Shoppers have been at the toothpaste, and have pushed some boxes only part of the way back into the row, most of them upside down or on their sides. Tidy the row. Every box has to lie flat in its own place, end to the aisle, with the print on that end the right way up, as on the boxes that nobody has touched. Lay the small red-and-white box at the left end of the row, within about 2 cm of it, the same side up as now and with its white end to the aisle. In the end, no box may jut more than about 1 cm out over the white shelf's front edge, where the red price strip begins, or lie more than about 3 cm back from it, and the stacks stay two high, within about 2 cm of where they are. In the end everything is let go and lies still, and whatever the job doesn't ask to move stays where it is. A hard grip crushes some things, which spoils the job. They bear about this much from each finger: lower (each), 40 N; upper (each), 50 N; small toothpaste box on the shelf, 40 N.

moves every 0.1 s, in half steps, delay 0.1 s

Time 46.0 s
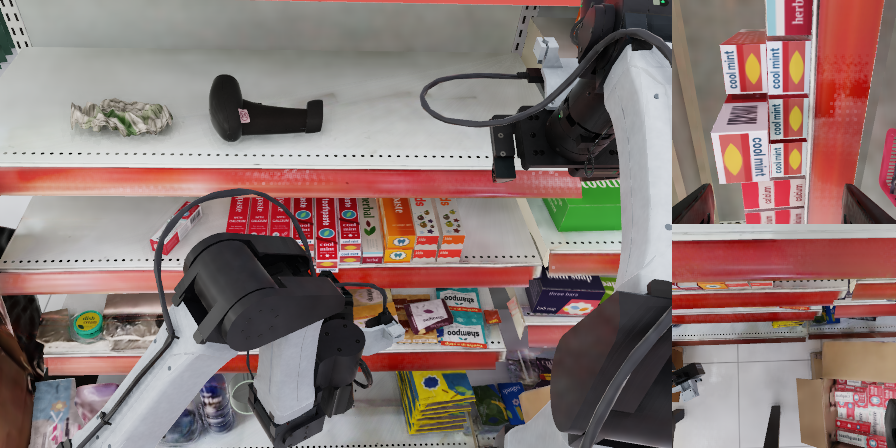C544 R561605380500588547600499502097 L501668394495511599501599489059

L509474561508504502500
L513480547506506504500
L514486533506506506500
L513496519502506506500
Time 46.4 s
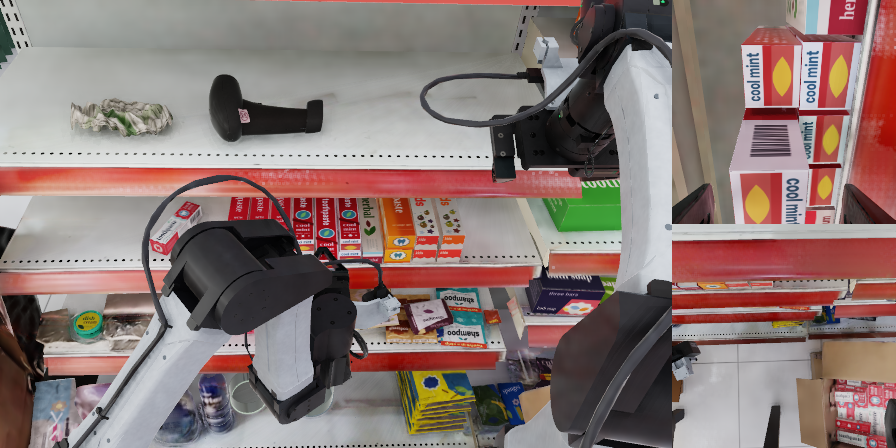C544 R561605380500588547600499502097 L500664402496508600503600492059

L511500511502504506500
L508504506
L508504506
L506504504
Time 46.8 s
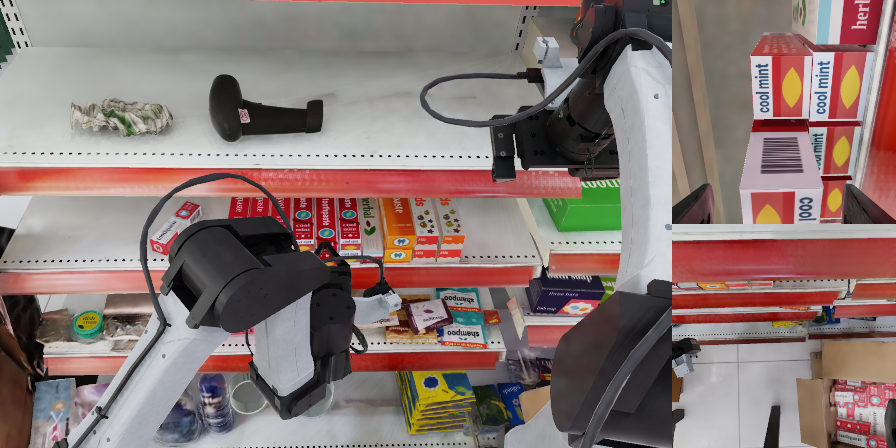C544 R561605380500588547600499502097 L501664403497507600502600493059

L506504504
L504508504
L502508502
L500510500
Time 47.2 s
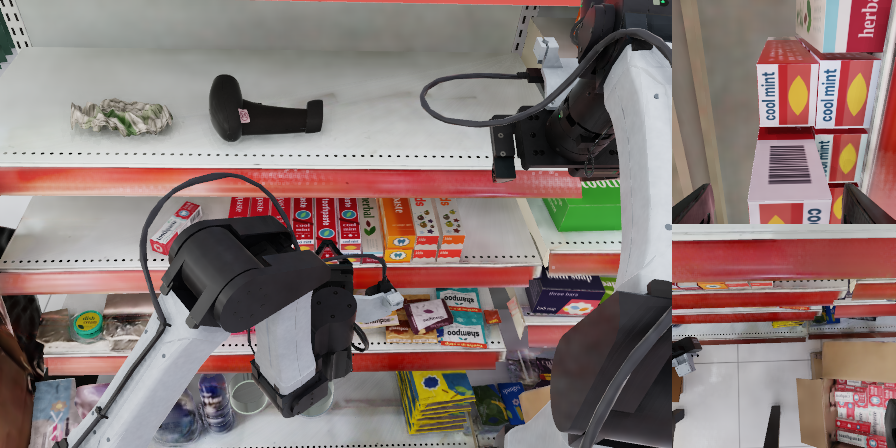C544 R561605380500588547600499502097 L502663403497506600501600494059

L498512500
L498512500
L498512500
L498508498
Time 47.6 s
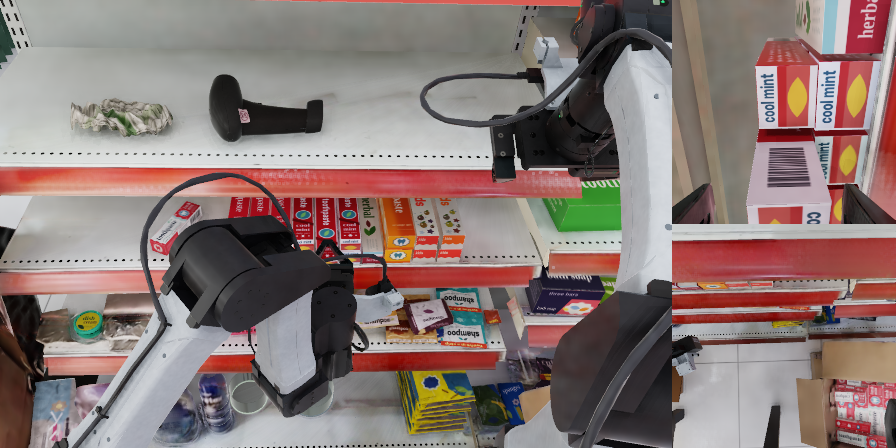C544 R561605380500588547600499502097 L502664403497507600500600493059

L500504498
hold
hold
L500502500500500500495
L500502500500500500495
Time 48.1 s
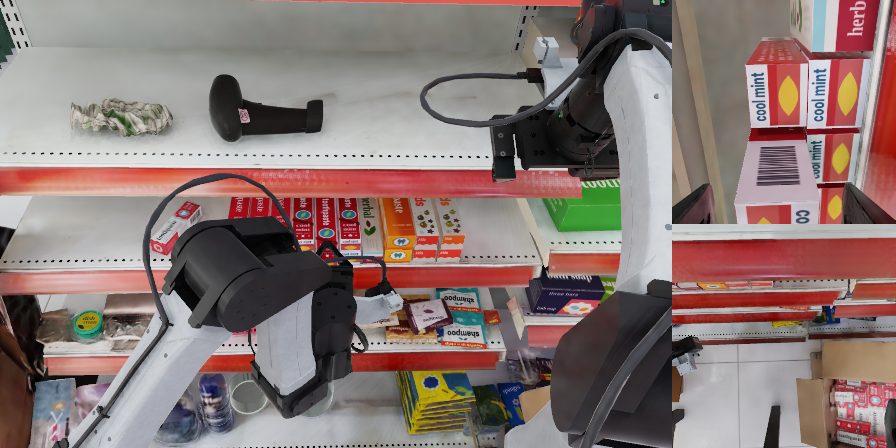C544 R561605380500588547600499502097 L502664403497507600500600493058

L500500500500500500492
L500500500500500498492
L500498500500500498492
L500498500500500498492
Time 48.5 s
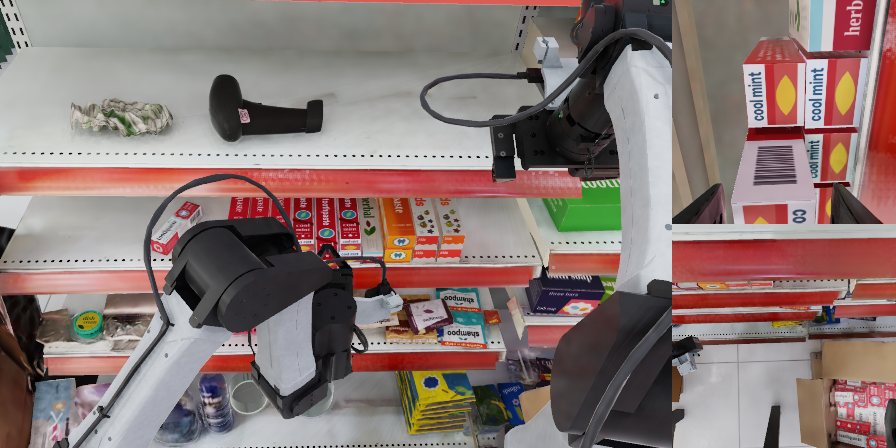C544 R561605380500588547600499502097 L502664403497507600500600493047

L500498500500500498492
L500498500500500498492
L500498500500500498492
L500498500500500500492
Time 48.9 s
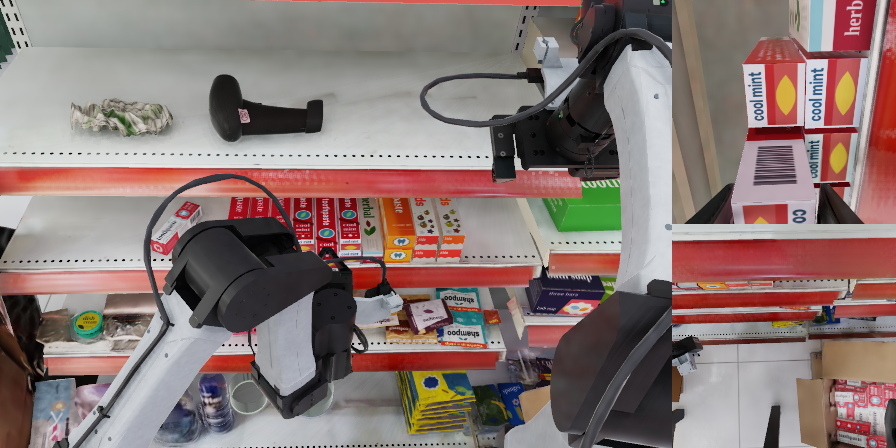C544 R561605380500588547600499502097 L502664403497507600500600493035

L500498500500500500492
L500498500500500500492
L500498500500500500492
L500500500500500500495
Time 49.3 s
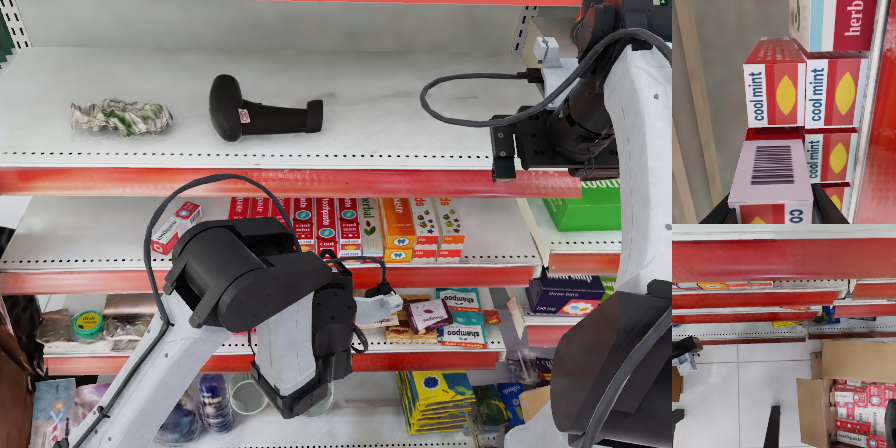C544 R561605380500588547600499502097 L502664403497507600500600493029

L500498500500500500495
L498472498502500498506
L496446496
L494426494508500470500
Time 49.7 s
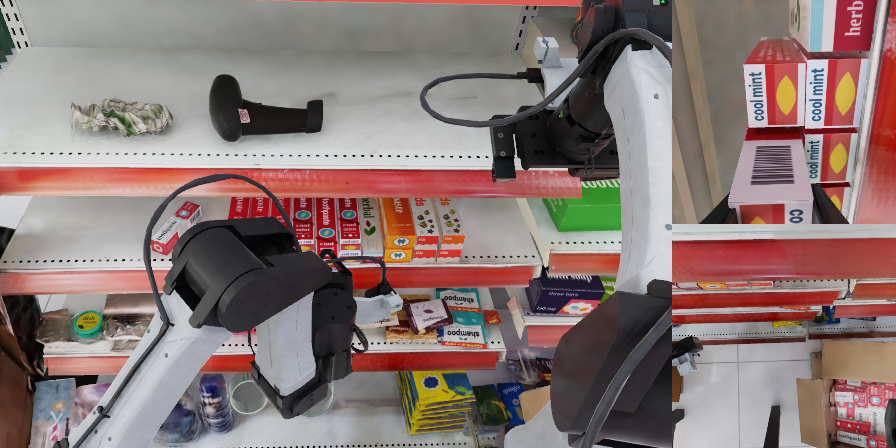C544 R561605380500588547600499502097 L502664403497508600499600492029

L495408490513500443500
L497426488513500405500
L497446486513500379500
L497468486510502362500
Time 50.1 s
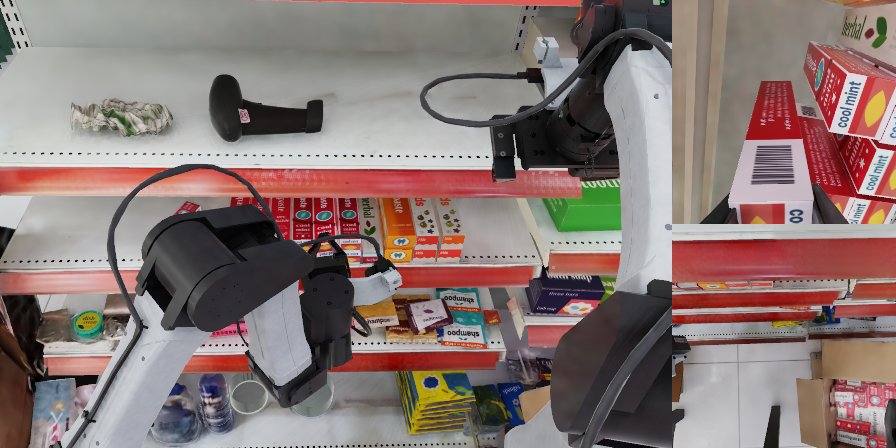C544 R561605380500588547600499502097 L501654403498503600534594497029

L495476486510502352500
L497478486511502346500
L499480486509502342500
L499486486507502342500
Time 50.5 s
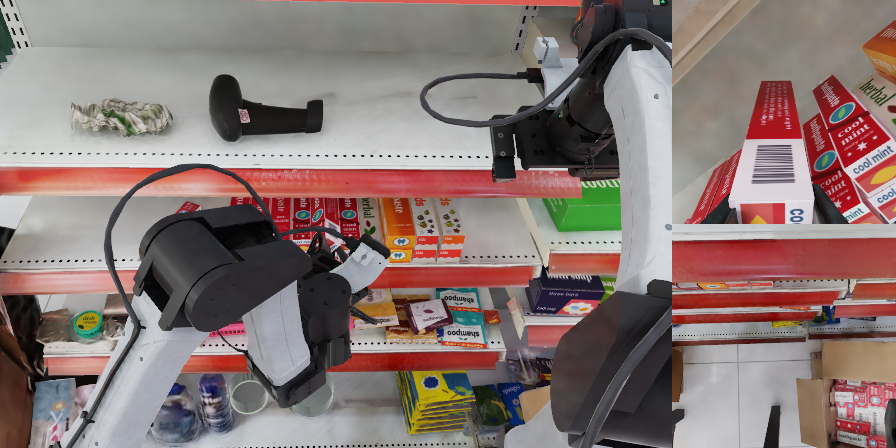C544 R561605380500588547600499502097 L500654403500500600587549500029

L499488486507502342500
L499490488509502342500
L499492490509502342500
L498494494509502342500
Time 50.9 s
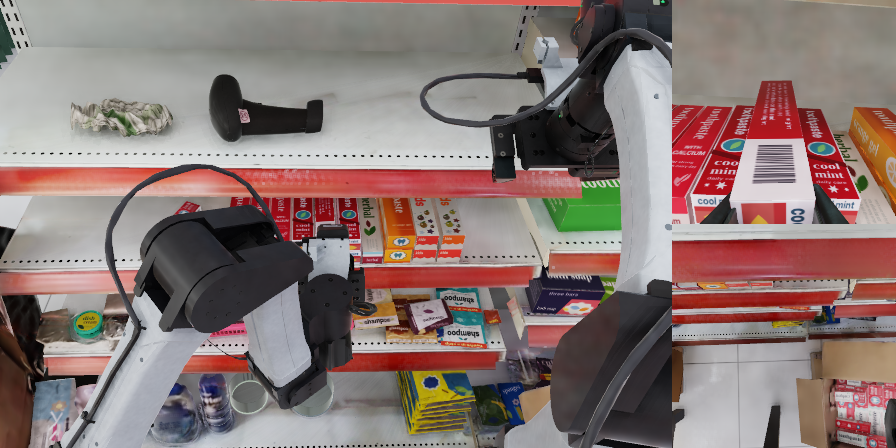C544 R561605380500588547600499502097 L500655402500497600597474499029

L500500496507504344500
L502504500507504344500
L502508504507502344500
L500510508505502368500
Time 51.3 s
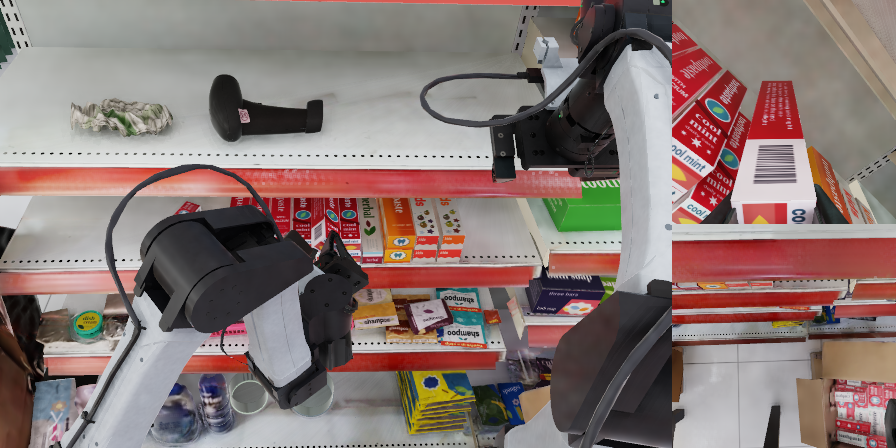C544 R561605380500588547600499502097 L500656402498495600552414497029

L501514512504500392500
L501512510504500424500
L501510510503500444500
L498506508502500466500
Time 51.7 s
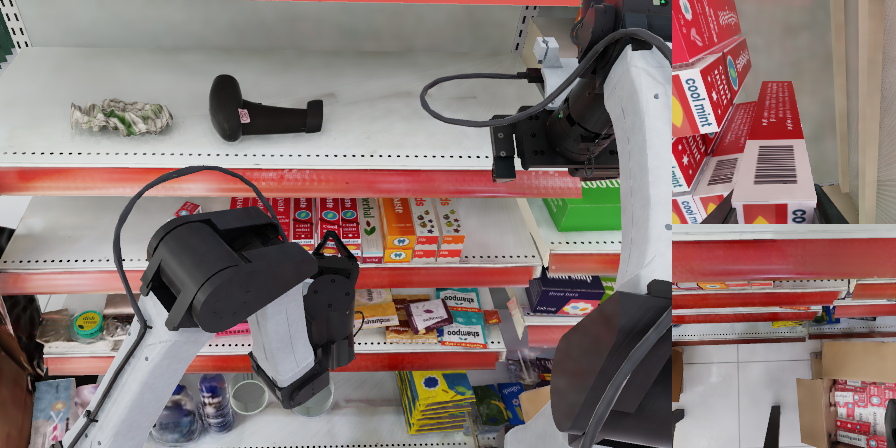C544 R561605380500588547600499502097 L502658403496495600508400495029

L500502506501500480500
L502500504501500490500
hold
hold
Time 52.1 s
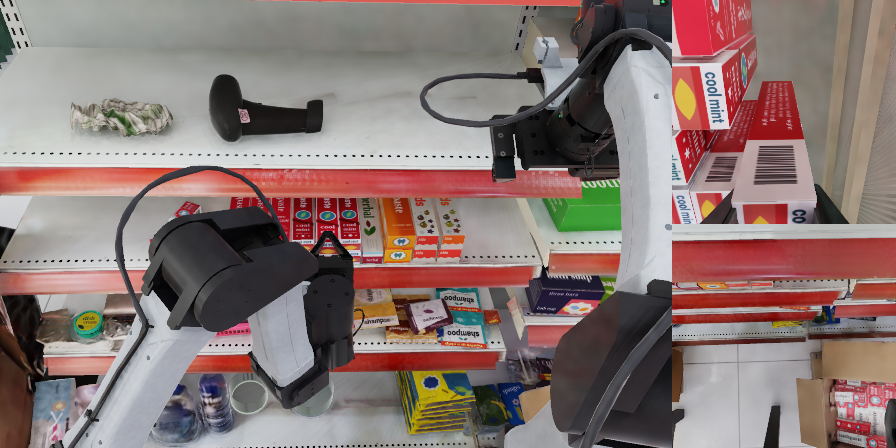C544 R561605380500588547600499502097 L502658403495495600499400495029

hold
hold
hold
hold
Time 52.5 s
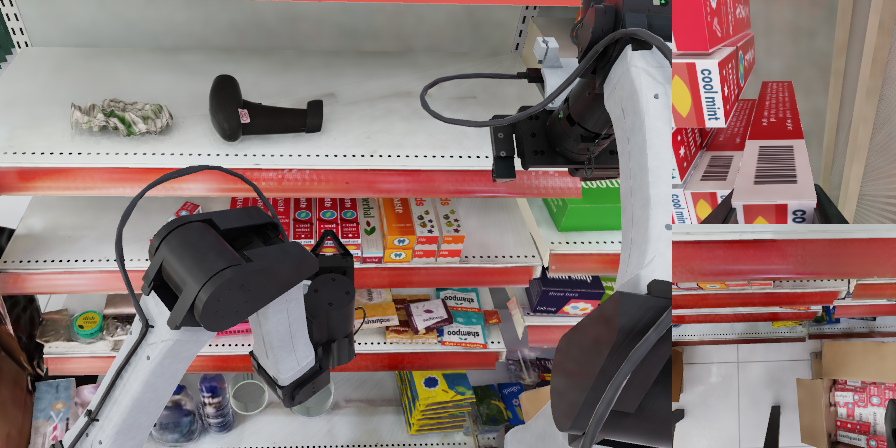C544 R561605380500588547600499502097 L502658404495494600498400494029

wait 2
L498504508500498504500
L497504514502496504500
L497504512502496504500
L498502506
